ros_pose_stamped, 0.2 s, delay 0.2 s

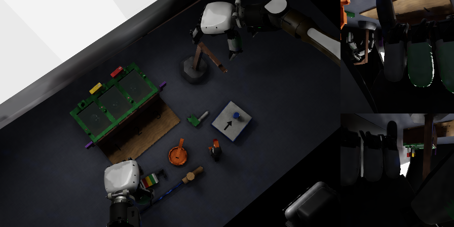R 557 -218 62, -30 55 -78, -91 -41 7, 95, tips 25 134 70, 27 12 78, 19 75 5, 35 73 -7, 50 72 -24. L 375 185 36, -22 -74 -64, 97 -20 -10, 42, tips 38 -112 66, 38 -44 70, 19 -76 8, 34 -74 -5, 46 -74 -24. Camera 274 178 1218, 17 -14 -97, -62 -78 0
right_pose: {position: {x: 0.5568, y: -0.2180, z: 0.0623}, orientation: {x: -0.786, y: 0.522, z: 0.294, w: 0.153}}
right_gripper: {position: 0.0950}
right_thumb: {thumb_x: 0.0248, thumb_y: 0.1345, thumb_z: 0.0697}
right_index: {index_x: 0.0268, index_y: 0.0123, index_z: 0.0785}
right_middle: {middle_x: 0.0193, middle_y: 0.0754, middle_z: 0.0050}
right_ring: {ring_x: 0.0353, ring_y: 0.0730, ring_z: -0.0072}
right_little: {little_x: 0.0497, little_y: 0.0722, little_z: -0.0241}
left_pose: {position: {x: 0.3751, y: 0.1847, z: 0.0357}, orientation: {x: 0.688, y: 0.586, z: -0.359, w: 0.232}}
left_gripper: {position: 0.0422}
left_thumb: {thumb_x: 0.0382, thumb_y: -0.1118, thumb_z: 0.0665}
left_index: {index_x: 0.0383, index_y: -0.0445, index_z: 0.0701}
left_middle: {middle_x: 0.0192, middle_y: -0.0759, middle_z: 0.0081}
left_ring: {ring_x: 0.0340, ring_y: -0.0735, ring_z: -0.0054}
left_little: {little_x: 0.0458, little_y: -0.0737, little_z: -0.0241}

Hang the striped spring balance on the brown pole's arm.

right_pose: {position: {x: 0.5567, y: -0.2180, z: 0.0623}, orientation: {x: -0.785, y: 0.522, z: 0.295, w: 0.154}}
left_pose: {position: {x: 0.3754, y: 0.1903, z: 0.0223}, orientation: {x: 0.692, y: 0.585, z: -0.357, w: 0.229}}
left_gripper: {position: 0.0481}
left_thumb: {thumb_x: 0.0383, thumb_y: -0.1114, thumb_z: 0.0664}
left_index: {index_x: 0.0383, index_y: -0.0449, index_z: 0.0700}
